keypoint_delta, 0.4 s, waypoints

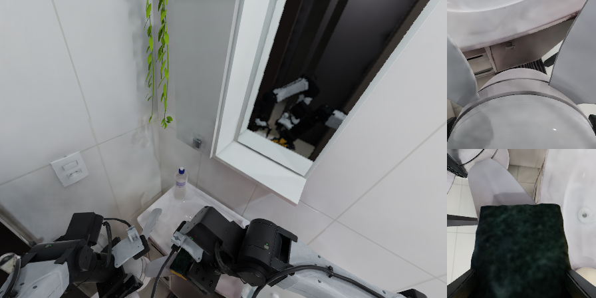R 25 498 162, -37 91 18, 42 -1 91, 57. L -144 606 171, 47 85 24, 64 -14 -76, 93. Camera 763, 12 61 78, 98 -19 0

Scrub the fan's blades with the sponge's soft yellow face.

R541494497510502506495504480 L500500500488502515512497486
